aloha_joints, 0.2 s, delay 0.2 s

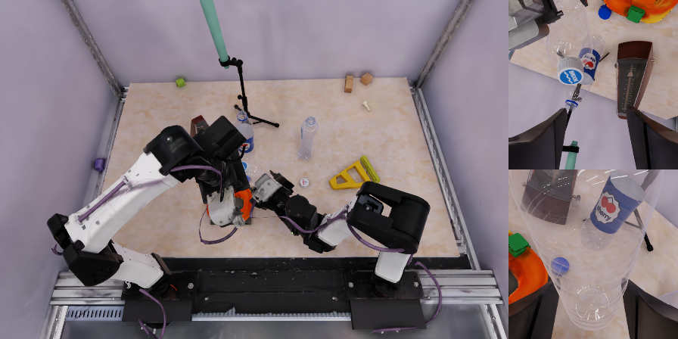R joints 61 101 27 70 26 -23, 277 13 115, 82 57 -8, 55 -73 42, 58. L joints -51 81 95 -85 -5 114, 225 104 285, 27 -21 -94, -24 93 -28, 57. Camera -170 12 966, 49 3 -87, 0 -100 -3
[-0.892, 1.413, 1.664, -1.483, -0.080, 1.984, 0.65, 1.064, 1.770, 0.468, 1.225, 0.456, -0.409, 0.67]

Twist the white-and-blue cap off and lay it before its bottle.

[-0.890, 1.400, 1.646, -1.408, -0.081, 1.981, 0.67, 1.077, 1.876, 0.588, 1.310, 0.465, -0.457, 0.20]
